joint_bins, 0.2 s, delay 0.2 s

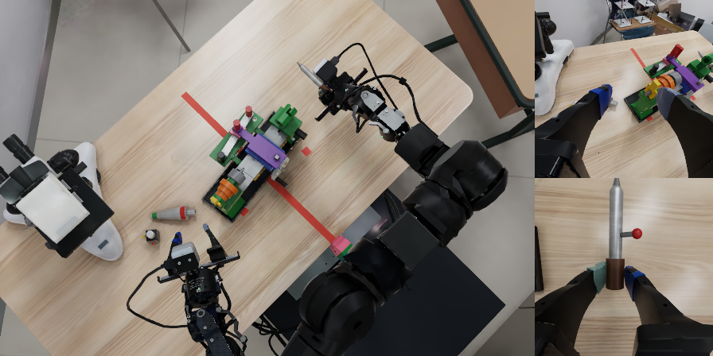R joints 11 18 -2 67 10 3 -32, 361 -240 63, 59 -7 -80, 3 -99 11, 20. L joints 34 -73 -3 102 -64 -16 -11, 291 235 246, 81 -48 -35, -46 -88 14, 50. Camera 67 239 1402, 17 -16 -97, -69 -72 0

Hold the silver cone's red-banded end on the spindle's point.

110 140 125 144 120 136 147 20 97 140 145 130 114 155 158 127
